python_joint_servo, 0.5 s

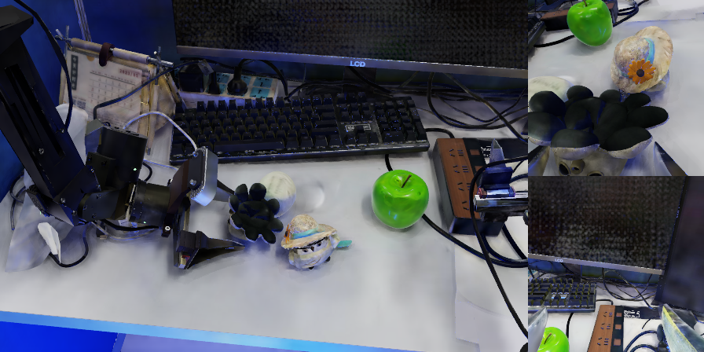R joints -4 6 2 11 -7 -5, 249 -297 215, 99 7 9, 6 -99 11, 88. L joints -21 111 31 45 52 42, 285 45 30, 17 -92 -36, -98 -11 -18, 77. Camera -223 -42 565, 75 7 -66, 9 -100 0
right.servo_j([-0.065, 0.105, 0.038, 0.200, -0.130, -0.085])
right.gripper.move(0.088)
left.servo_j([-0.375, 1.934, 0.544, 0.788, 0.905, 0.733])
left.gripper.move(0.077)

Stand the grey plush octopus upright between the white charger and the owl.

left.servo_j([-0.440, 2.001, 0.567, 0.920, 0.801, 0.651])
left.gripper.move(0.036)
